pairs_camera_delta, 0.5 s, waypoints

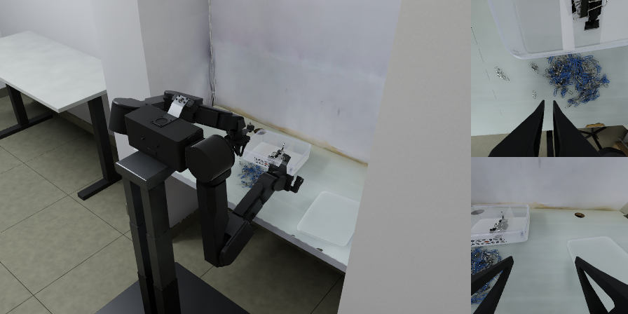R 228 78 1823, 61 -10 79, 76 36 -54, 99. L 18 -15 2007, 12 81 57, 73 31 -60, 14. Camera 1214, 0 -83 -56

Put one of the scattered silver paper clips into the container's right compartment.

R: grip=-1 | L: position x=-52 y=+41 z=+26 rotation rx=-0.8 ry=-3.9 rz=+5.6 grip=+1
